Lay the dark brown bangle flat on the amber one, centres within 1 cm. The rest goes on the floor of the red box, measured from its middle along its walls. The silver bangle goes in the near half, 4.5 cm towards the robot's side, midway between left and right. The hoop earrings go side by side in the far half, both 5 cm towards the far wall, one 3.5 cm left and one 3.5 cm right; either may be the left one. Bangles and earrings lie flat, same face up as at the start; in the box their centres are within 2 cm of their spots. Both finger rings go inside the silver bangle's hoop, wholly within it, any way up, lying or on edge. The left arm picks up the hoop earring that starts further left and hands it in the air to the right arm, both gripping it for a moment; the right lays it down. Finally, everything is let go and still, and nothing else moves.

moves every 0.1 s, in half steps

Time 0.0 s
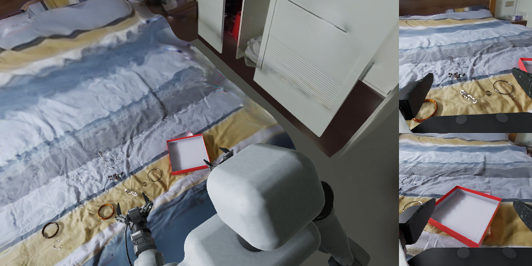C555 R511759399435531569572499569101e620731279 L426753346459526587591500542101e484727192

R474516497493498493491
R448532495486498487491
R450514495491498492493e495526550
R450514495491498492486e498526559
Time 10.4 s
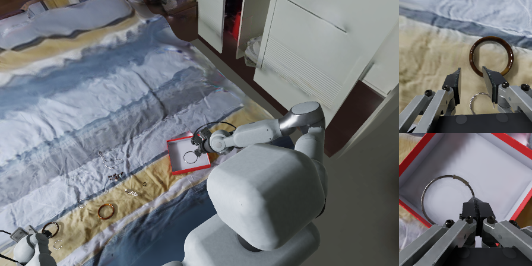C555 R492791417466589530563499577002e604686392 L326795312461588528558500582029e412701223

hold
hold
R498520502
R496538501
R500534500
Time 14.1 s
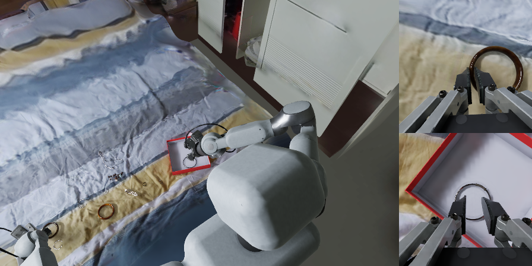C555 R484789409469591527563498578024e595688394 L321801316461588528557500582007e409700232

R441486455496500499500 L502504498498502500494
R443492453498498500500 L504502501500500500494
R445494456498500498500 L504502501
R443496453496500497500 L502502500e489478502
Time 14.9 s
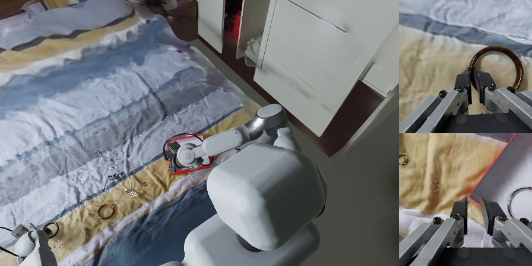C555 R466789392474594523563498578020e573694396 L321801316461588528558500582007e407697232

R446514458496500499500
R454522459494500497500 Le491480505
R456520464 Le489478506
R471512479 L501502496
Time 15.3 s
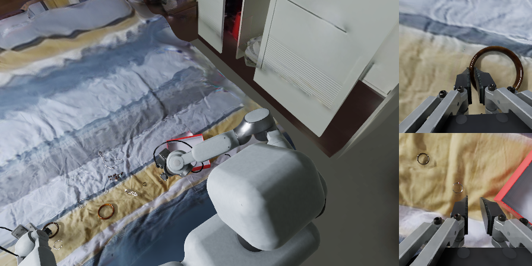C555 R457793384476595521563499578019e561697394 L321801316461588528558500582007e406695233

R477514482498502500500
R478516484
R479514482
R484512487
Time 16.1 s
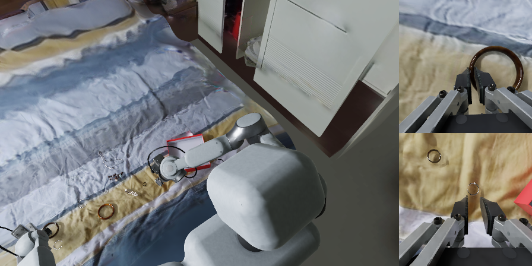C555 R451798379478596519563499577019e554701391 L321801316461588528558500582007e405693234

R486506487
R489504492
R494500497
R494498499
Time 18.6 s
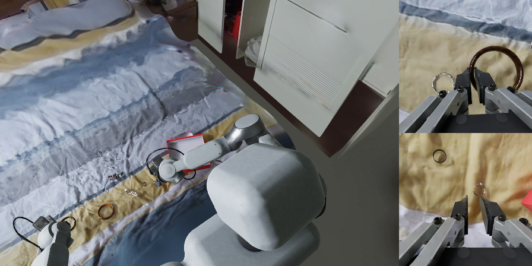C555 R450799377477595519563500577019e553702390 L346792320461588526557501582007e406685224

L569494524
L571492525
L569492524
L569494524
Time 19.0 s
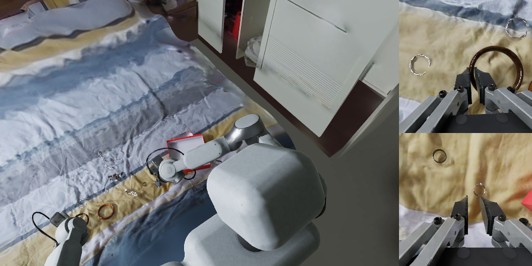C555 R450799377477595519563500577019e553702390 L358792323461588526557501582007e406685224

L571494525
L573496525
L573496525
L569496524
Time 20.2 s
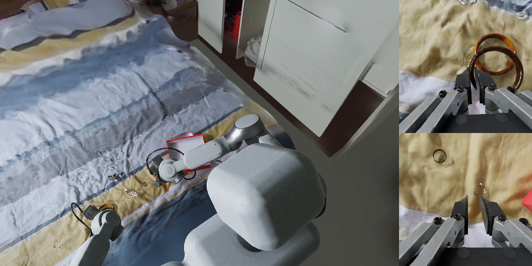C555 R450799377477595519563500577019e553702390 L386792330461588526557501582007e407691226

L512492510
L514494511
L512494510
L511494508
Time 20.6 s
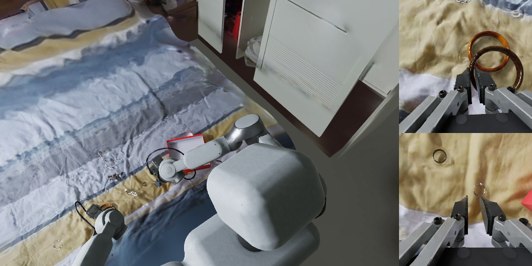C555 R450799377477595519563500577019e553702390 L389792331461588527557500582007e407692227

L503494505
L501496504
L499496504
L499496504
L497494504
L497494504
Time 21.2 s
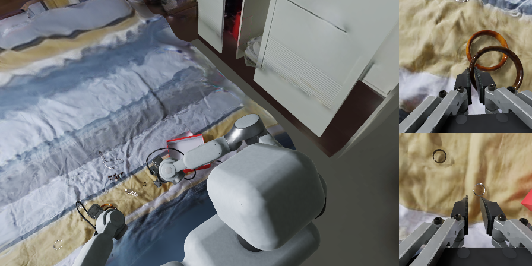C555 R450799377477595519563500577019e553702390 L389792332461588527557500582007e407692227

L497496504
L498498502
hold
hold
L482502511
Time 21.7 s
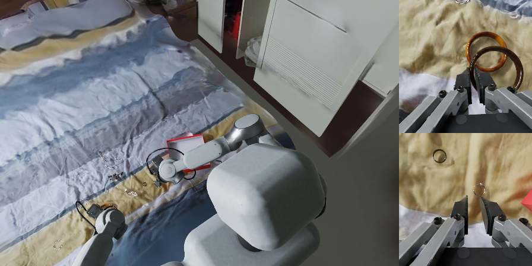C555 R450799377477595519563500577019e553702390 L389792332461588527556499583007e407692228

L468506521
L471506517
L473506516
L477510516
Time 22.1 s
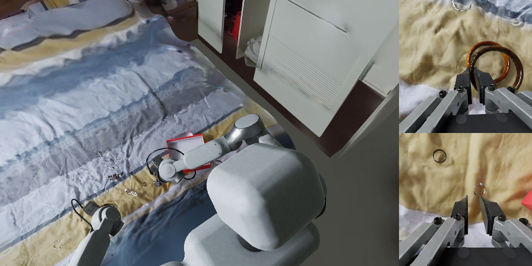C555 R450799377477595519563500577019e553702390 L384793335461588527557499583007e407694230

L475510516
L479508513
L484504507
L491506505
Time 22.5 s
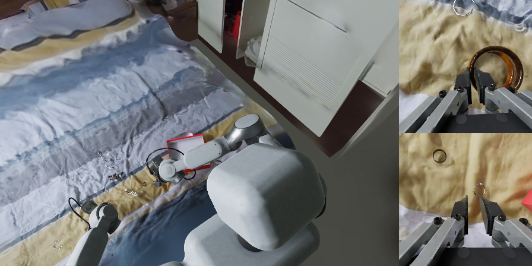C555 R450799377477595519563500577019e553702390 L381795337461588527556499583007e407695232

L495510503
L500514502
L500516498
L500516498
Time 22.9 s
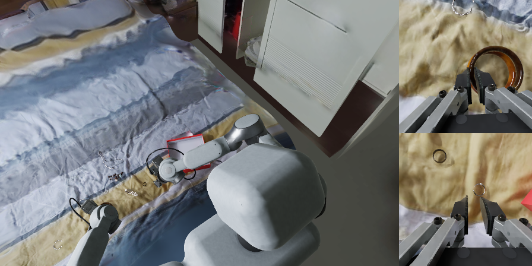C555 R450799377477595519563500577019e553702390 L381797338461588527556499583007e407696232

L498510498498500500522
L498506498498500500522
L498502498500500502518
L500502500500500502506
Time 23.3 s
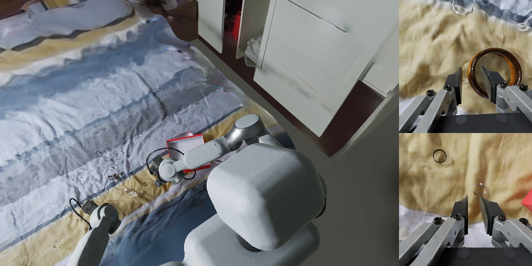C555 R450799377477595519563500577019e553702390 L381797338461588527556500583026e407696233

L502504498
L502502500
hold
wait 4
R490516510 L500496500
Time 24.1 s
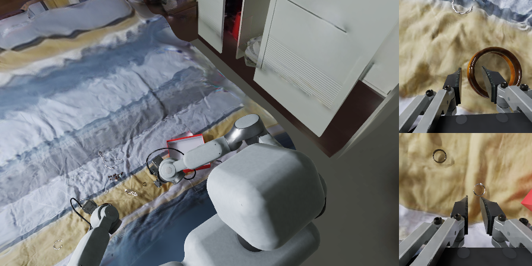C555 R450799377477595519563500577019e553702390 L381798338460588527556500583027e407697233

R480534521 L500492500
R491534519 L502478500
R502524511 L500466502
R504516503 L481468491
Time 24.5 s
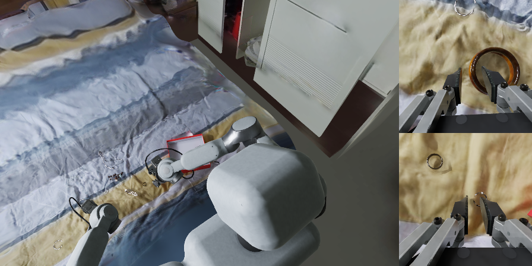C555 R447804380477595519563500577019e550704389 L381794336461588526556501583027e407695231

R502512500 L466478474502498500500
R502512500 L451490457
R500510500 L449498453502498502500
R502510500 L444502448
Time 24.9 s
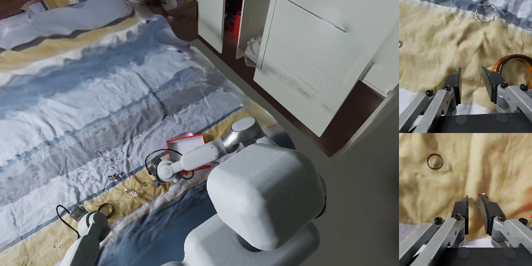C555 R446805380476595519563500578018e550704388 L372793329460587527556500583027e407689225

R506510501 L446504448502498502500
R506510501 L446504448501498504500
R506510501 L447506444
R508510501 L449506446502496502500
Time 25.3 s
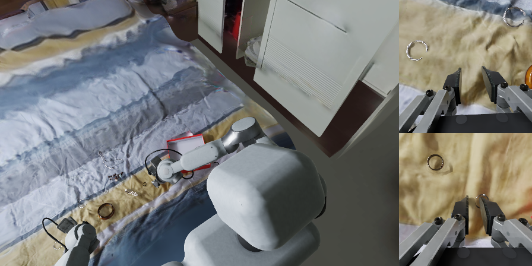C555 R446805380476595519563500578018e550704388 L363793320458586528555500583027e408685220

R508510499 L445504444
R508510499 L445506446
R508510501e494494501 L445504446499498504500e510488477
R508510501e494494501 L466504464e507496483
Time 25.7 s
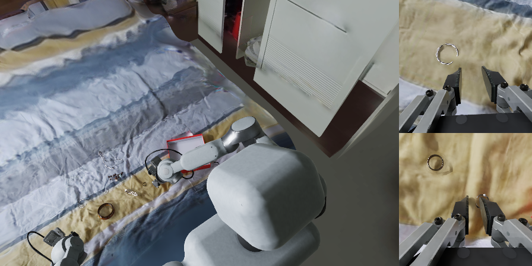C555 R446805380476595519563500577018e550704389 L353794310456586528554500584027e409681215

R508510501 L473502471502498502495
R508510499 L472500475502498500495
R508510499 L461498467
R508510499 L475498479
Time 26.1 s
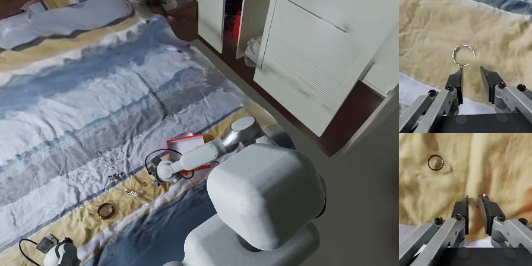C555 R446805380476595519563500578018e550703389 L347795304456585528553500585023e410679213

R508510499 L481498482
R508510499 L484500485
R508510499 L483500483502498502500
R508510499 L484500485
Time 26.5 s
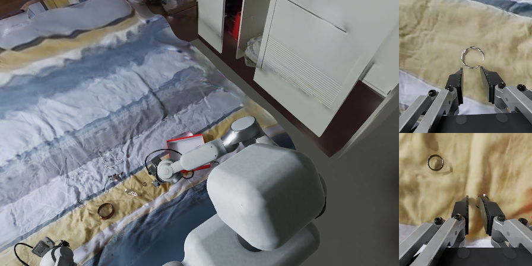C555 R446805380476595519563500578018e550703389 L345795302455585528553500585023e410678213

R508510499 L486502485
R508510499 L486500487
R508510499 L488500486
R508510499 L490500488
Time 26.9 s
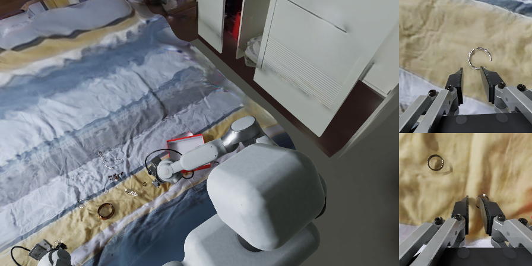C555 R446805380476595519563500578018e550703389 L342795300455585528553499585023e410678212

R508510499 L493500493
R508510499
R508510499
R508510499
R508510499
R508510499
R508510499
R508510499
R508510499
R508510499
R508510499
R508510499
R508510499
R508508499
R508504499
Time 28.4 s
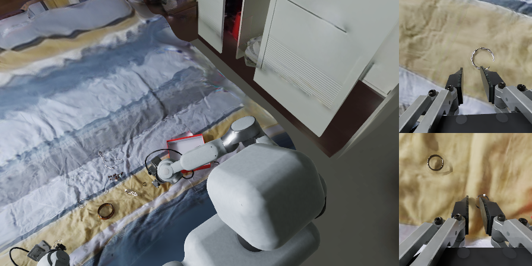C555 R446805380476595519563500577018e549703389 L342795299455585528553500585023e410678212

R508506499499500496482
R508506501499500496482
R506504503500500498490
R503502505
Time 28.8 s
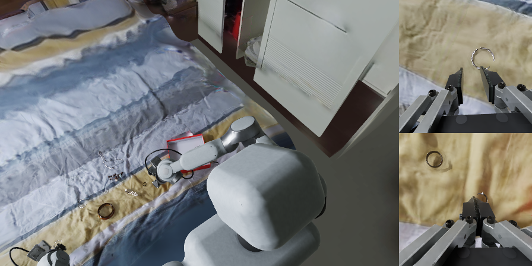C555 R447806380477596518563500578002e549703389 L342795299455585528553500585023e410678212

R503502505
R504502503
R502502502
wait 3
R502496502
R502490502
R500478500
R496466497
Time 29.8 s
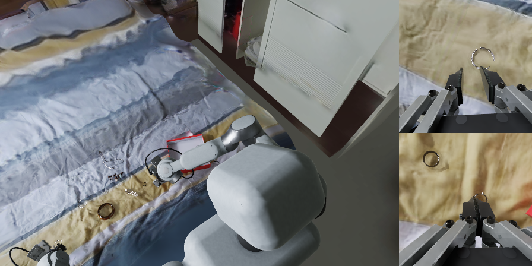C555 R448804380478596519563499577002e550702390 L342795299455585528553500585023e410678212

R496450499
R502438502
R518440515
R532448524
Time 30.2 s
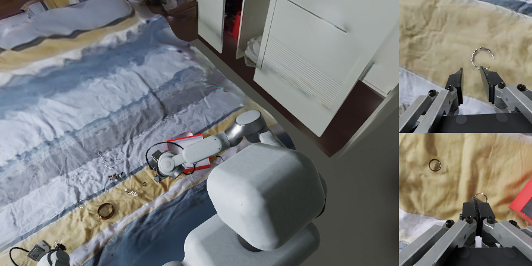C555 R451794383478596519563499577002e554697392 L342795299455585528553500585023e410678212

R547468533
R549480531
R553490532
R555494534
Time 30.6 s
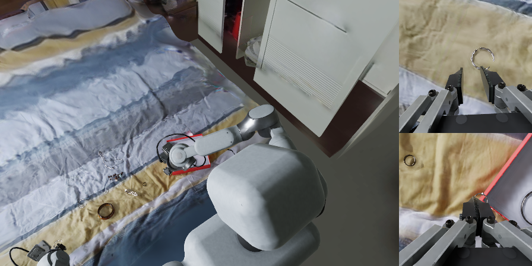C555 R462792390478596519563499577002e566694396 L342795299455585528553500585023e410678212

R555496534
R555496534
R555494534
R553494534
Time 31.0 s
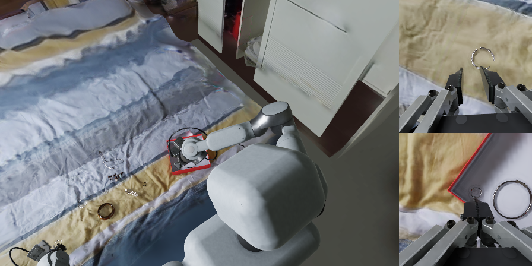C555 R474792398478596519563499577000e578690397 L342795299455585528553500585023e410678212

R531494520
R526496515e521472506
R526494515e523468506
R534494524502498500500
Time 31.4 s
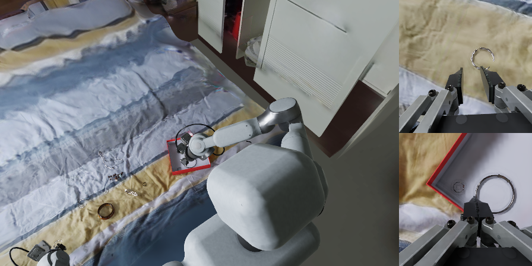C555 R481792402478596519563499577000e584686397 L342795299455585528553500585023e410678212

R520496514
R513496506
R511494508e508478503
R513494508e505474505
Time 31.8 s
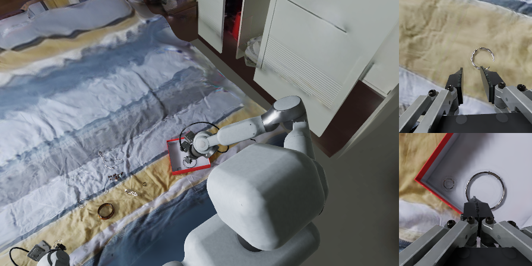C555 R485792404478596519563499578000e587684397 L342795299455585528553500585023e410678212

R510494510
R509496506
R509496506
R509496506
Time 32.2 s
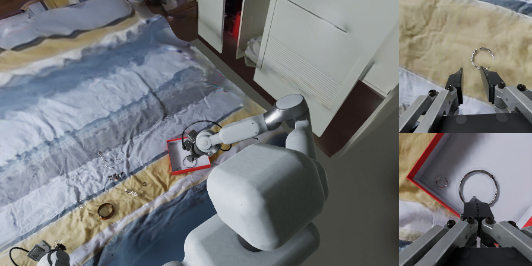C555 R487792406478596519563499578000e589682397 L342795299455585528553500585023e410678212

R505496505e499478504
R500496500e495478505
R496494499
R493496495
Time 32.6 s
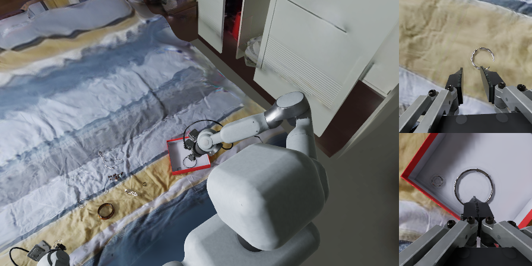C555 R489792407478596519563499578000e589679398 L342795299455585528553500585023e410678212

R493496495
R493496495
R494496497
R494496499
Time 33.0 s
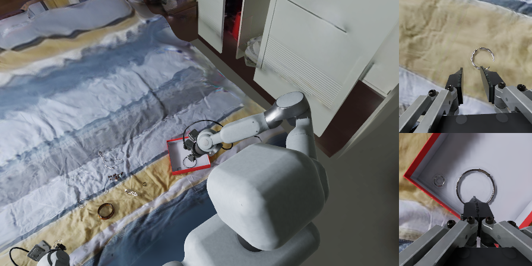C555 R488791406478596519562499578000e589679398 L342795299455585528553500585023e410678212

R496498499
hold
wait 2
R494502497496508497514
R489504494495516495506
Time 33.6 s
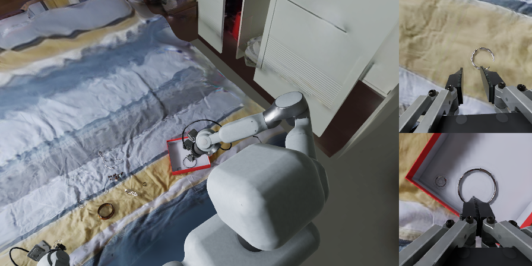C555 R488791406479596518564500577002e588679398 L342795299455585528553500585023e410678212

R479508492493522493505
R479512490490528490500
R475512492488530490500
R474512495488530490505
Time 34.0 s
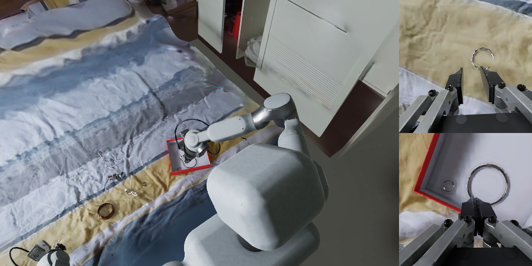C555 R483793403488598514577501563004e578682399 L342795299455585528553500585023e410678212

R474512495489532492506
R477512494489532492505
R487508496493518495500
R488506500492514497500
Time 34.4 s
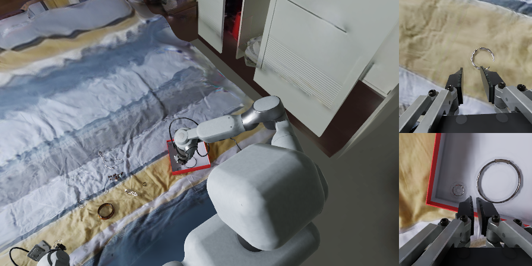C555 R478795401495600507589501546010e568685398 L342795299455585528553500585023e410678212

R490508498490518496500e488538490
R486508498492518497500e486544487
R491508494494514497500
R491506494494512497506
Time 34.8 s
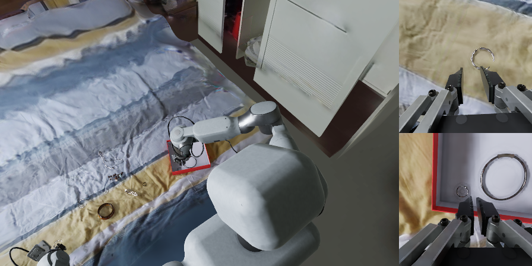C555 R476796401498600503593500536010e566691396 L342795299455585528553500585023e410678212

R489506494492514499506
R489508496492516499505e490534488
R492506499494514497500e494538487
R495506495496506499500
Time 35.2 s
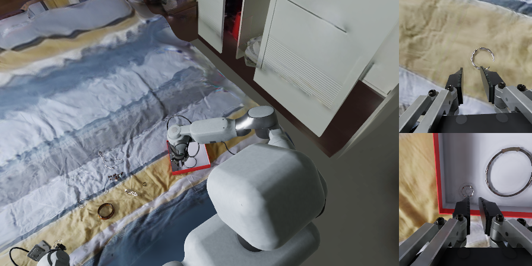C555 R474797400500600499596501528016e563695395 L342795299455585528553500585023e410678212

hold
hold
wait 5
R503514505
R503524507
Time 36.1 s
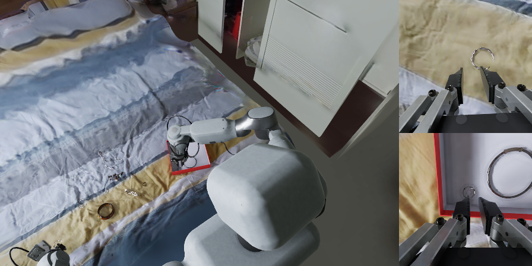C555 R474798400499600498596501528016e564697394 L342795299455585528553500585023e410678212

R505528505
R502522500e500526490
R500514498e500526490
R497514493
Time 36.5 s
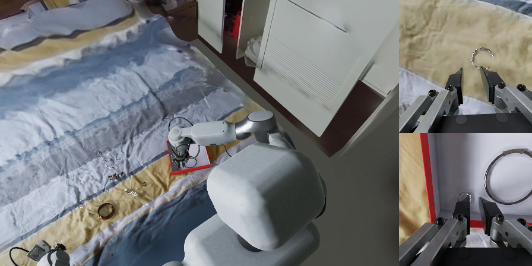C555 R475802401500600499596501528016e564700393 L342795299455585528553500585023e410678212

R497512495
R497512495
R498510498
R499510496
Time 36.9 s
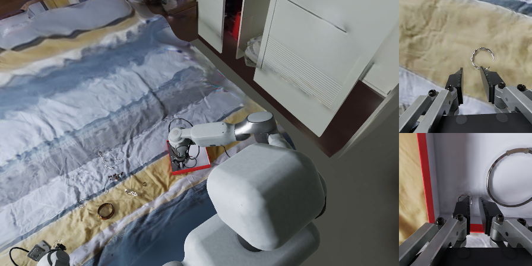C555 R475804401499600498596501528016e564701392 L342795299455585528553500585023e410678212

R499510496e497518491
R497508495e497516491
R497506495
R497504495
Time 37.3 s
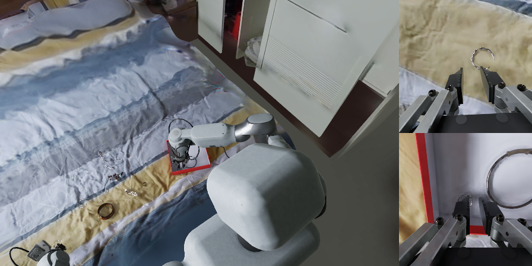C555 R475805402500600499596501528016e564703392 L342795299455585528553500585023e410678212

R499504496
R499504496
R499504496
R499504496
R499504496
R499504496
R499504496
R499504496
R499504496
R499504496
R495502493
R494500491
R494502491
R494504491
R495504491
R495504491
R495504491
R495504491
R495504491
R495504491
R495504491
R497504491
R497504491
R497504491
R497504491
R497504491
R497504491
